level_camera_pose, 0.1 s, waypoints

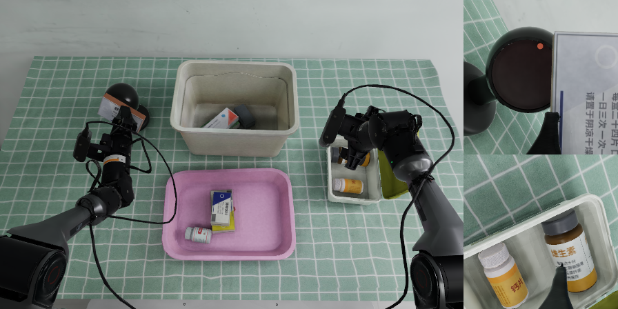R 285 695 399, 4 92 40, 39 -38 84, 57. L -273 686 457, -13 18 97, 48 -85 22, 56. Camera 862, 0 89 46, 100 0 0
R571674350504592540539462584057 L432672364487518597548415522056

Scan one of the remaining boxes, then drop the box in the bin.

L438668366498524597555419521051
